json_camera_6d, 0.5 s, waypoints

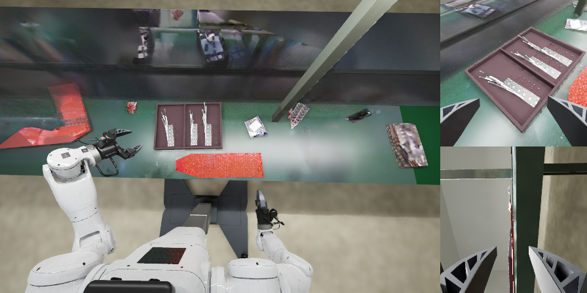R 212 263 900, -11 -97 20, 0 21 98, 39. L -396 -37 749, 51 -39 76, 72 69 -13, 90. Camera 938, 0 -21 -98
{"right": {"position": [0.212, 0.263, 0.900], "rotation": [0.993, -0.111, 0.024, -0.001, 0.206, 0.979], "gripper": 0.039}, "left": {"position": [-0.396, -0.037, 0.749], "rotation": [0.476, -0.613, -0.631, 0.715, 0.687, -0.128], "gripper": 0.090}}

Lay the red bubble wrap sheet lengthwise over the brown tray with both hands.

{"right": {"position": [0.213, 0.262, 0.900], "rotation": [0.994, -0.110, 0.025, -0.001, 0.205, 0.979], "gripper": 0.040}, "left": {"position": [-0.270, -0.014, 0.795], "rotation": [0.755, -0.414, -0.508, 0.400, 0.905, -0.142], "gripper": 0.090}}
